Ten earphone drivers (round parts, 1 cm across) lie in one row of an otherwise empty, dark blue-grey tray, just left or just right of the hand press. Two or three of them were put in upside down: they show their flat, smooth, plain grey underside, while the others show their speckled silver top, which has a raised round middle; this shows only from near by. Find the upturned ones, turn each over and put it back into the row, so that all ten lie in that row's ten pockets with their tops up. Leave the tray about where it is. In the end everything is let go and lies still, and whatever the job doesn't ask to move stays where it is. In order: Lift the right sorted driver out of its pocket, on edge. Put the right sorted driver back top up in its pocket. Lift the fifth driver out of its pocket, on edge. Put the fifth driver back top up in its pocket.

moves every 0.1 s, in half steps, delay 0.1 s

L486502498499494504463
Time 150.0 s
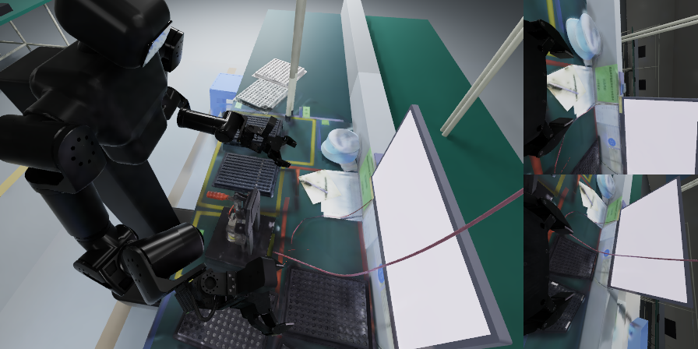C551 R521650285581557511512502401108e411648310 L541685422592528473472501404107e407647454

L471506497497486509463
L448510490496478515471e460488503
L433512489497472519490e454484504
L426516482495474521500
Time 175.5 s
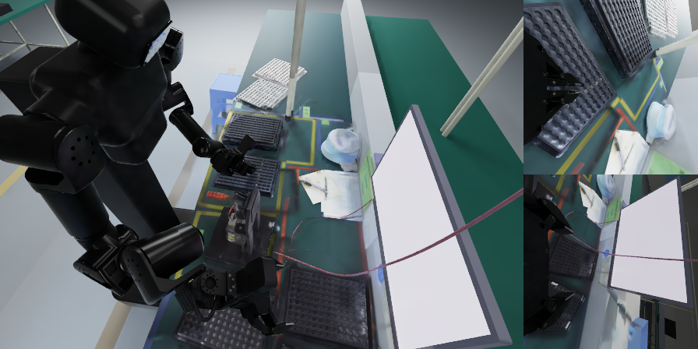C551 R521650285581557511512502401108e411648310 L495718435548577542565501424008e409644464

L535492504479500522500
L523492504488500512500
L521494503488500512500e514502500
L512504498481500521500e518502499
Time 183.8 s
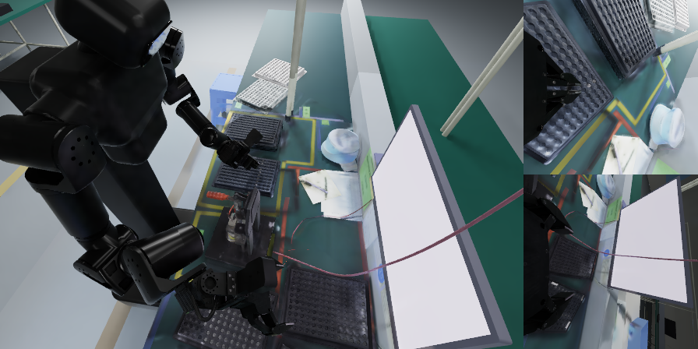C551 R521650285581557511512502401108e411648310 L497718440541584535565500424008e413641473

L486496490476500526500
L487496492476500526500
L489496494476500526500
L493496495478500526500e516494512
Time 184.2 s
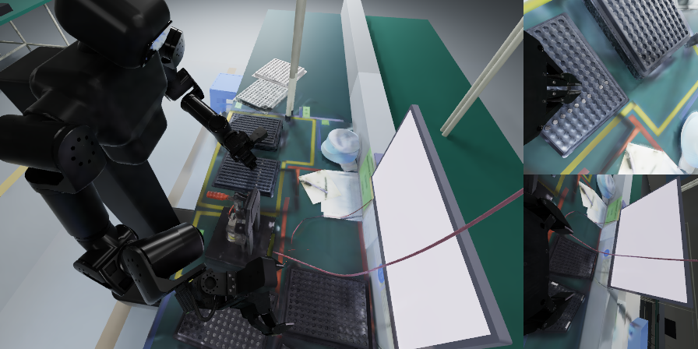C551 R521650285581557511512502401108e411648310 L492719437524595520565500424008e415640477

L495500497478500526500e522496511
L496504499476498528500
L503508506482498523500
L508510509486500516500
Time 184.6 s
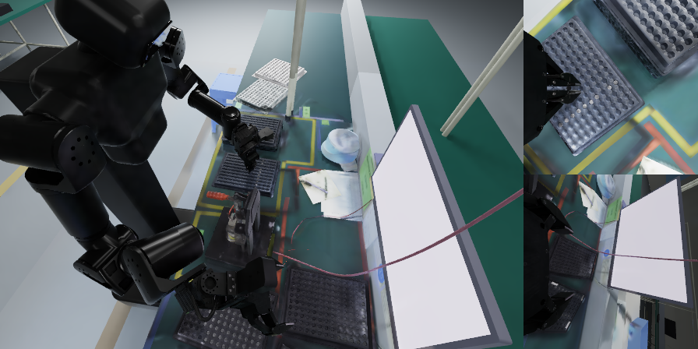C551 R521650285581557511512502401108e411648310 L490719435503600502565500424008e420639479

L505514507488500516500
L505510505492500511500
L507504505e520490513
L503500504e510490514
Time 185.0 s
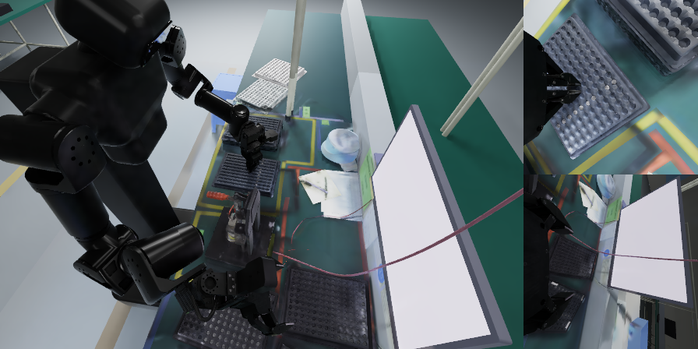C551 R521650285581557511512502401108e411648310 L490722435493600495565500424008e425639479

hold
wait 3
L500500500
L500504502
hold
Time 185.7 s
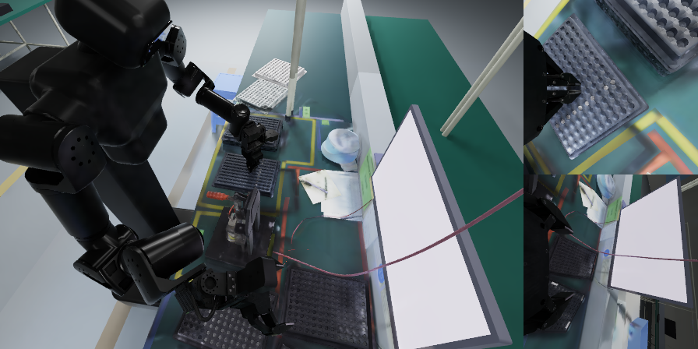C551 R521650285581557511512502401108e411648310 L491722436493600495565500424008e426638481

hold
L500500502500500500511
L500500502500500500511
L500500500500500500508
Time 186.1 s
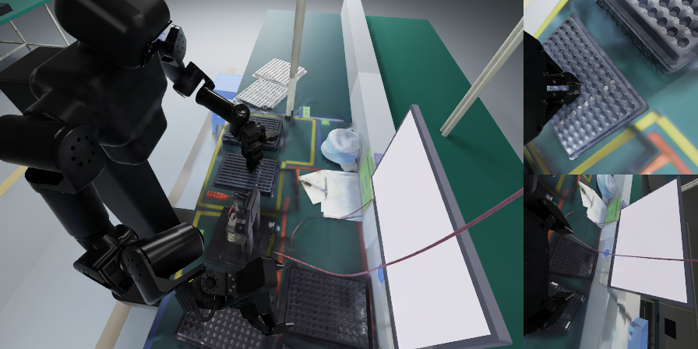C551 R521650285581557511512502401108e411648310 L491722436493600495565500424014e426638481

hold
hold
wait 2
L500492500505500493500
L500484500512500486500
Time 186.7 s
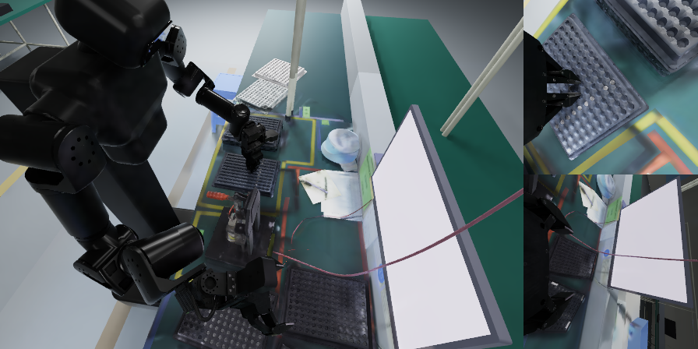C551 R521650285581557511512502401108e411648310 L491721436495600496565500424018e425637481

L497480496519500479500e476492512
L493480493522502474500e473494508
L490486491522504472500
L488494490522502472500
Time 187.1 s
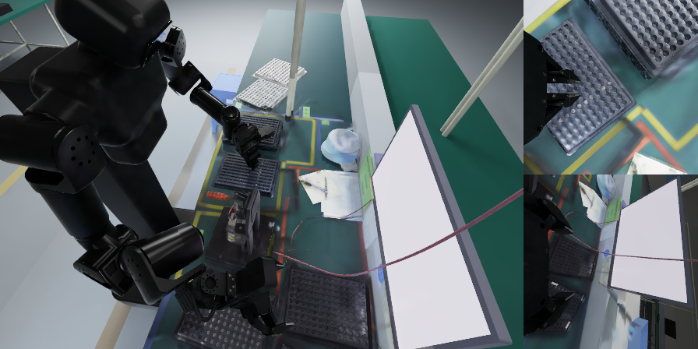C551 R521650285581557511512502401108e411648310 L492718437512599511565500424018e421637482

L488498488522500472500
L488498488522500472500
L488500490522502472500
L486502490522502474500
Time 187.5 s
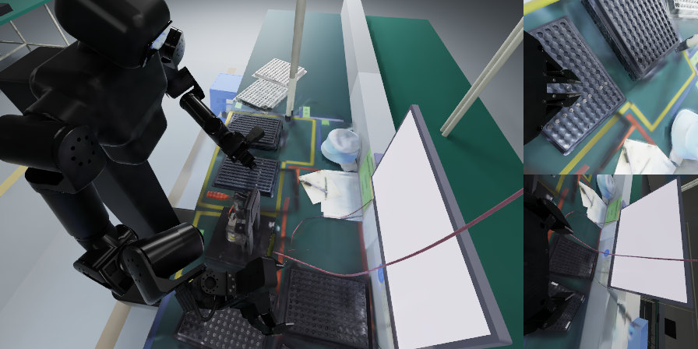C551 R521650285581557511512502401108e411648310 L492716437534590528565499424018e414639477

L487504492522500474500
L489502492524500474500
L487504494524500474500e461516446
L487504494522500474500e460516440
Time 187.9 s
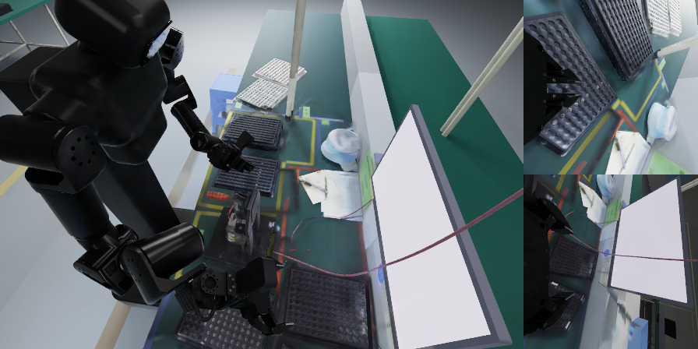C551 R521650285581557511512502401108e411648310 L492715436552574542564499423018e409642470

L486508498522498474500
L490506500524498474500
L491508495524500474500
L493506495524500472500
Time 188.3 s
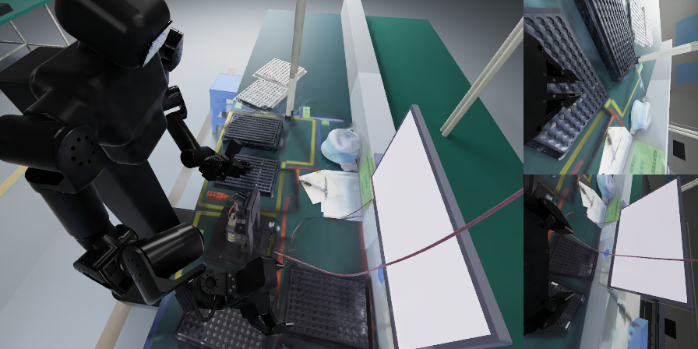C551 R521650285581557511512502401108e411648310 L490715436565553553564499423018e405645458

L493512495524500474500
L493516497524500476500
L496512499516500485500
L498508502505498495500
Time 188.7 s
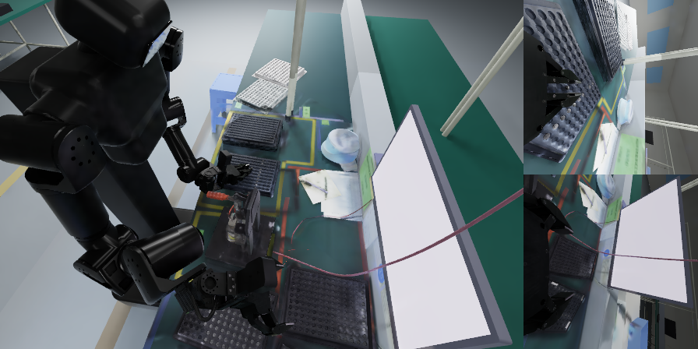C551 R521650285581557511512502401108e411648310 L489717434574530560563500422018e408648446

hold
hold
hold
hold
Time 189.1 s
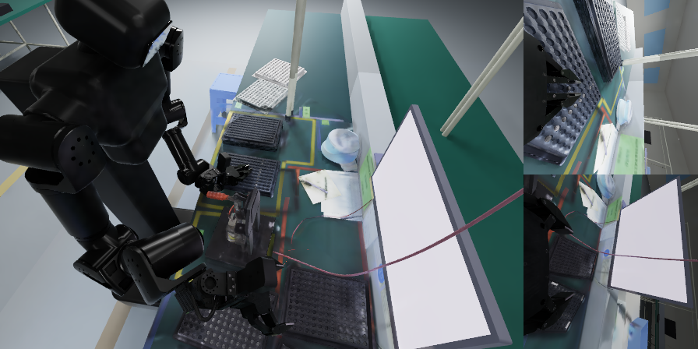C551 R521650285581557511512502401108e411648310 L489717435574529561563500423018e409649444

L502504500
L502510500500496500500
L500510500
L500508500
L500506502
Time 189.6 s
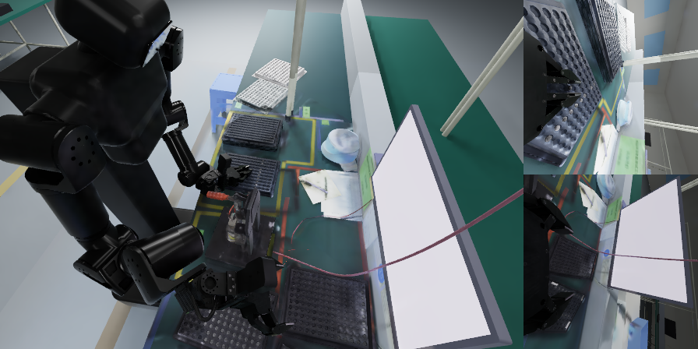C551 R521650285581557511512502401108e411648310 L489719435573529562565500424018e410649442

hold
L500502502500500500489
L500502500500500500489
L500502500500500500494
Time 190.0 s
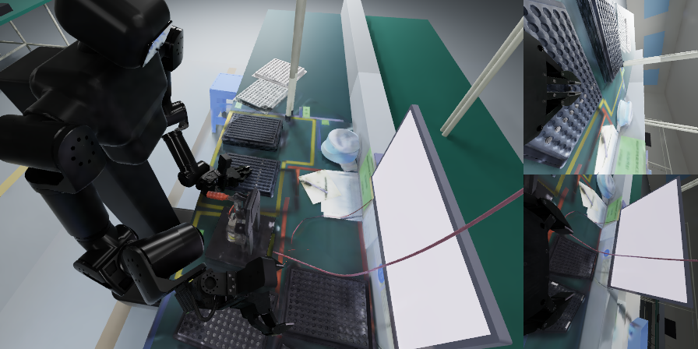C551 R521650285581557511512502401108e411648310 L489719435573529562565500424012e411649442

hold
hold
hold
L500492502493500507500
L500482502488500514500
